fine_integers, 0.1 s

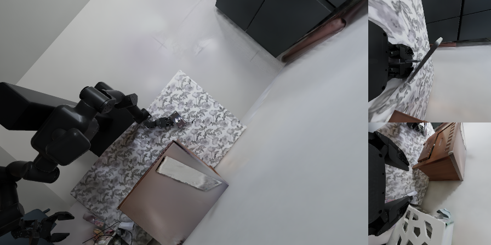R 268 -452 434, 75 29 -59, 36 -93 1, 82. L 365 416 21, 65 73 -19, 75 -67 0, 11. Camera 463 351 1589, -3 5 -100, 81 59 0
26754,-45194,43363,-26205,-5005,-13354,8240,36519,41600,2095,-19115,-8588,-15725,1098

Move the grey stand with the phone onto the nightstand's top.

26754,-45194,43363,-26205,-5005,-13354,8240,36339,41615,2468,-19210,-8487,-15814,0
